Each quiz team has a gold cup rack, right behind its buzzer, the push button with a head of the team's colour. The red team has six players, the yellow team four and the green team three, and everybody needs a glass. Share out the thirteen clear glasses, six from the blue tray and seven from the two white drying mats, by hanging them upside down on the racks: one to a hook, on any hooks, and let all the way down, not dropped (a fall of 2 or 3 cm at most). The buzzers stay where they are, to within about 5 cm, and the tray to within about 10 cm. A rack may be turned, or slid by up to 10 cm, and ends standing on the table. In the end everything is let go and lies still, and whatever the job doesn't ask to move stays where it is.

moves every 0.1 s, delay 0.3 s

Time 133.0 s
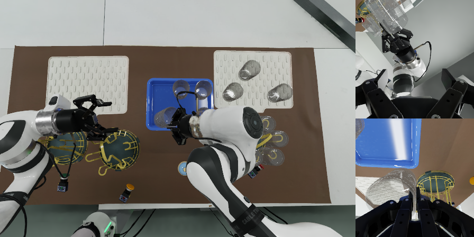C584 R490666253444583503503505400007e590581156 L453636259599497511489446584087e397581148

R474465503503500527493 L502492500512501501500
R473465507503500528493 L503490500513502501500
R471465510502499528493 L503489500513502502500
R468465514502499529493 L503488500513502502500
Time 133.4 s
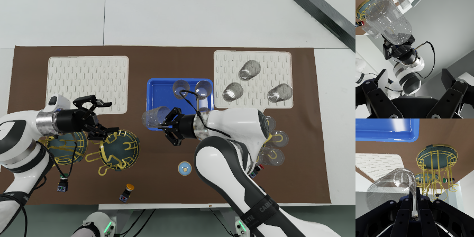C584 R482658253424565502501504400007e590581155 L453636259599497511490440580087e397581148

R466463518502498530493 L503488500513502502500
R465460523502498531493 L503489499513503502500
R465458526502499532493 L503489499513503502500
R468460527503499531493 L503490499513503503500
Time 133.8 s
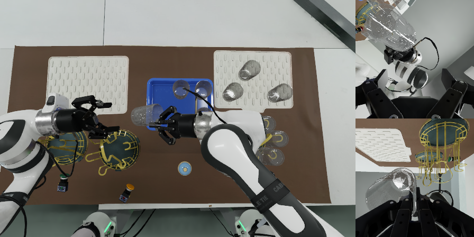C584 R475652254411545503498504400007e590581158 L454634259599497510491431572087e397580147

R472461526503500530493 L503490498514503503500
R478465522503500525493 L503491498514503503500
R484467519503500521493 L503491498514504503500
R490470514504500515493 L502493499513504503500
